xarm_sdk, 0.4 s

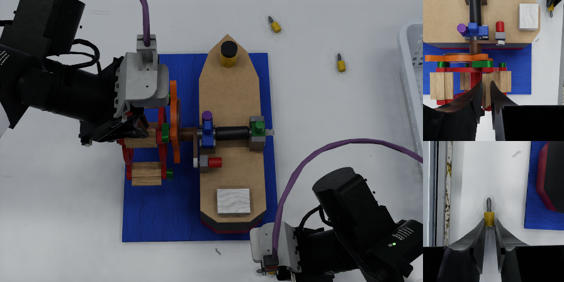R 131 -103 25, -9 72 -69, 99 11 -1, 12. L 287 95 193, 4 -76 -65, -100 -4 -1, 10. Camera 4 4 860, 37 0 -93, 2 -100 1
right.set_servo_cartesian([130.8, -103.4, 25.4, -179.3, -46.3, 95.8])
right.set_gripper_position(122)
left.set_servo_cartesian([287.4, 94.8, 193.0, -179.4, -49.7, -88.0])
left.set_gripper_position(101)

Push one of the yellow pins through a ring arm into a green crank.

right.set_servo_cartesian([135.8, -99.9, 75.9, -183.0, -45.4, 99.6])
right.set_gripper_position(0)
left.set_servo_cartesian([286.9, 94.7, 185.0, -180.1, -50.0, -87.6])
left.set_gripper_position(90)
